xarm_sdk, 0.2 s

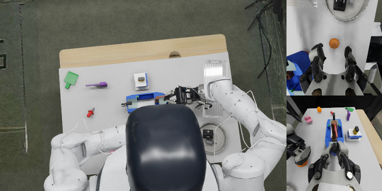R 322 -94 98, -1 94 -35, 100 1 0, 11. L 178 -121 58, 0 -48 -88, -100 1 0, 63. Camera 93 29 1625, 16 -1 -99, -9 -100 0
right.set_servo_cartesian([321.9, -94.0, 97.8, -180.0, -69.3, 90.4])
right.set_gripper_position(75)
left.set_servo_cartesian([178.5, -121.0, 57.9, 180.0, -28.6, -90.5])
left.set_gripper_position(446)

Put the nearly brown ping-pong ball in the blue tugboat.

right.set_servo_cartesian([321.7, -93.8, 97.8, -179.8, -69.2, 90.3])
right.set_gripper_position(0)
left.set_servo_cartesian([179.6, -117.8, 52.9, 180.0, -28.3, -90.1])
left.set_gripper_position(451)
